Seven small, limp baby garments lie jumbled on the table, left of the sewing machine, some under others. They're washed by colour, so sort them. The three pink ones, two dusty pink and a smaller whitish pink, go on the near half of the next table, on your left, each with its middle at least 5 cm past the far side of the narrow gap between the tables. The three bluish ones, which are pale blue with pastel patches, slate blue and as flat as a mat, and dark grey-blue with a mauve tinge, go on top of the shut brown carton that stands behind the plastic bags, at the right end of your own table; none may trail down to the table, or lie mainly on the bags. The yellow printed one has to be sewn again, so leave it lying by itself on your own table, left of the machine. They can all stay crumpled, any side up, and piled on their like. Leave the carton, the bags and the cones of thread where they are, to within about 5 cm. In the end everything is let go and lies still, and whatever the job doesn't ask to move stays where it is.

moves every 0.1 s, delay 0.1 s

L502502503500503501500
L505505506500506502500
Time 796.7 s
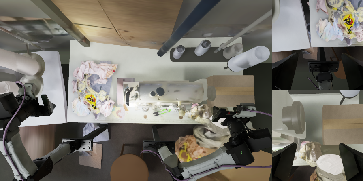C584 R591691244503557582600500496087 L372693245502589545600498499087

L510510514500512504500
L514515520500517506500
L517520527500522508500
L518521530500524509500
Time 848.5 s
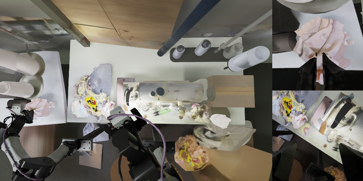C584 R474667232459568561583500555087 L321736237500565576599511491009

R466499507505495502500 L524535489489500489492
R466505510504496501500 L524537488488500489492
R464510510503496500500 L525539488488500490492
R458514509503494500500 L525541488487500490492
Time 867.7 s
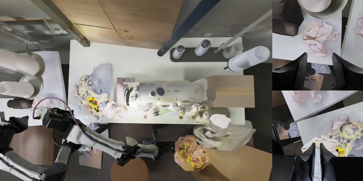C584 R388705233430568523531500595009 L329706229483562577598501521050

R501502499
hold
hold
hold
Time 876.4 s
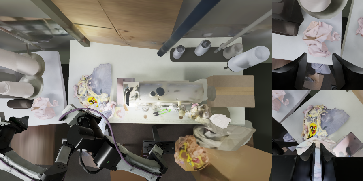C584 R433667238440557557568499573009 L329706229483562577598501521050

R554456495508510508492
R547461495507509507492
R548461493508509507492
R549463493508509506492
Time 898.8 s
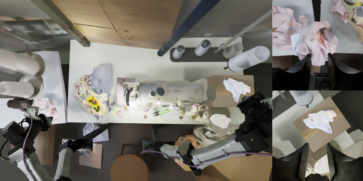C584 R613681253544564563581500442037 L360717228498577564600500502031

L458498500500499500490
L468499502
L469501502499501500490
L466502501499501499490
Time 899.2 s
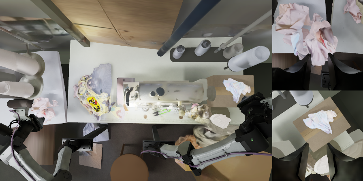C584 R613681253544564563581500442037 L348716226495578563600501507031

L457502499499498499490
L466503500
L468505500499501499490
L465505501499501499490
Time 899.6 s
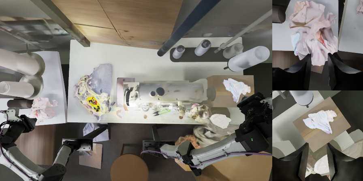C584 R613681253544564563581500442037 L336716225492579561599501511031

L456506500498499499490
L465508501
L466510501498500498490
L464512502498500498490
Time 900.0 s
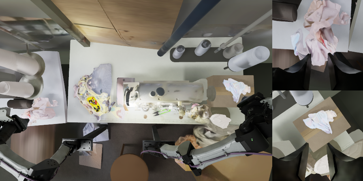C584 R613681253544564563581500442037 L324717224490580559599502514031

L456513502498499498490
L465514501498500498490
L467519502498500498490
L466523502497500499490
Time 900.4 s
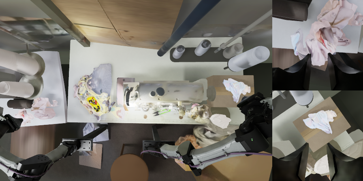C584 R613681253544564563581500442037 L313719223490582557599501516031

L459528503496500499490
L464525502497500499490
L471532502497500501490
L477539501496500502490
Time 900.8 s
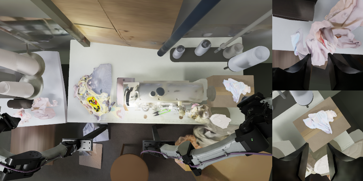C584 R613681253544564563581500442037 L305725224493583555599497516031

L479549501495500502490
L483549499495499500490
L487551499494499500490
L489545500495500501490
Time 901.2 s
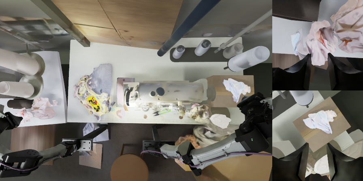C584 R613681253544564563581500442037 L302734224493584553599498516031

L490541500496500501490
L491539500496500501490
L493537500496500501490
L494535500495500500490
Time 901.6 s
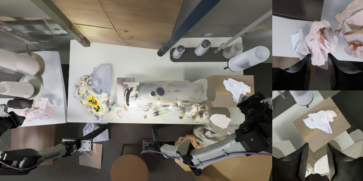C584 R613681253544564563581500442037 L300741224492585552599499517031

L495533500495500500490
L496532500496500499490
L499528500496500499490
L499527500496500499490
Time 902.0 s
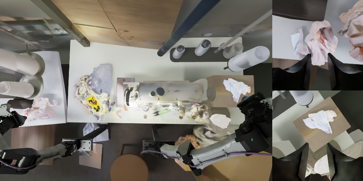C584 R613681253544564563581500442037 L299745224491586550599500517031

L499527500496500499490
L500530500496500498490
L501531499496500498490
L501528499496500498530
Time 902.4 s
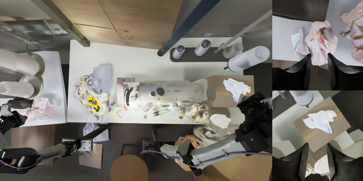C584 R613681253544564563581500442037 L299747224490586550599501517031

L501524499496500498530
L500521500496500498527
L501521499496500498500
L501521499496500498500
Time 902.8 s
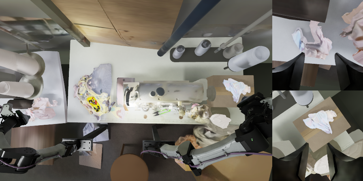C584 R613681253544564563581500442037 L299749224490586550599501517060

L501520499496500498500
L502518499497500498500
L502512498
L501505499
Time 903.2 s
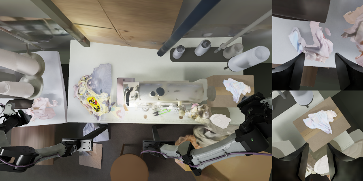C584 R613681253544564563581500442037 L299753224492588548599500517060

hold
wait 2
L501484495501500500500
L501468491503500500500
L504445487506500501500
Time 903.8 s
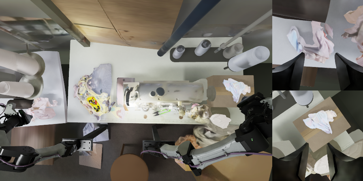C584 R613681253544564563581500442037 L299754224492588547599500517060

L507422486509500502500
L508430489509501502500
L523429496511502501500
L538435500511504498500
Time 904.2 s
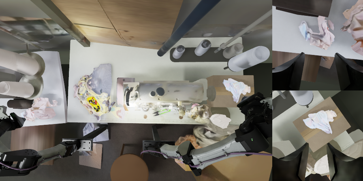C584 R613681253544564563581500442037 L298738221487585551598504519060

L550446501510504497500
L554453504509505498500
L557465505508505498500
L550481505506504495500
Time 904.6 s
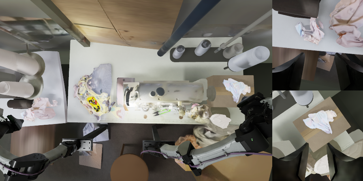C584 R613681253544564563581500442037 L307725221486581556599506516060

L549489503505503494500
L550491503505503495500
L556490505505504496500
L545486504505503498500
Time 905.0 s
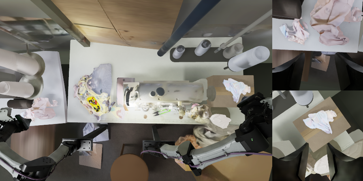C584 R613681253544564563581500442037 L321724223491581558599502512060

L543486505505502498500
L544490504504502497500
L551493505503503497500
L539491503503501499500
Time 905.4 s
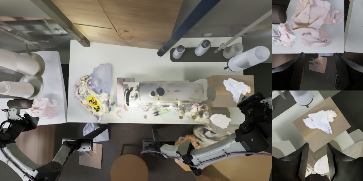C584 R613681253544564563581500442037 L334723226495580560600501507060

L536491505
L535493508500498500500
L540494512
L528492510501497501500
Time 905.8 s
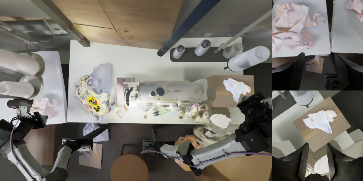C584 R613681253544564563581500442037 L348722229500580560600499502060

L524492512500495502500
L524493517500495502500
L530493523499496502500
L519492519500494502500
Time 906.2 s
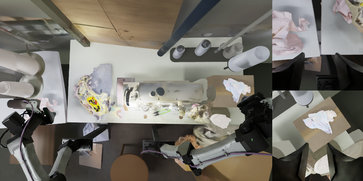C584 R613681253544564563581500442037 L358722233501582557600499500060

L516493522499492502500
L517490527500492502500
L523487534501494503500
L516485529503494502500
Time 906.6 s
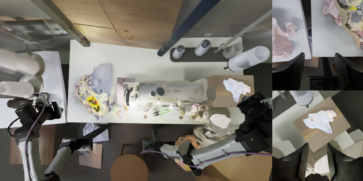C584 R613681253544564563581500442037 L369725240502586550600498499060

L515487529502493502505
L517490530501492502505
L525492535499494502500
L518492528501494501500
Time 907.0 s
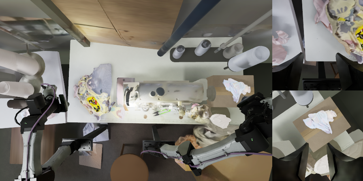C584 R613681253544564563581500442037 L377726248500589546600499500064

L516496527500492501510
L515499526499492501510
L518500527499493501506
L514501522499494501500
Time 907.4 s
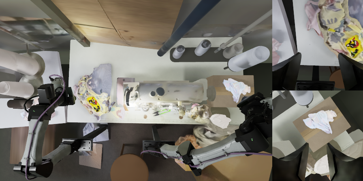C584 R613681253544564563581500442037 L384730256499592540600500504074

L509498517500494501500
L506495516501494501507
L507496515501495500507
L506497514500495500508
